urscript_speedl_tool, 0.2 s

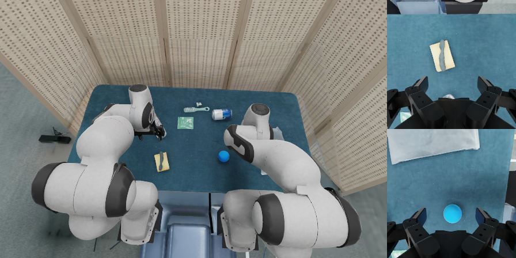R 270 985 465, 0 100 0, -6 0 -100, 85. L -193 971 490, 2 98 -19, -100 3 2, 85. Camera 1159, 2 87 49, 100 -2 0

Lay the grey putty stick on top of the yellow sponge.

speedl(in_tool([0.000, 0.000, 0.000, 0.00, 0.00, 0.00]), a=5) # right
rq_move(1) # right
speedl(in_tool([0.000, 0.000, 0.000, 0.00, -0.01, 0.01]), a=5) # left
rq_move(0) # left
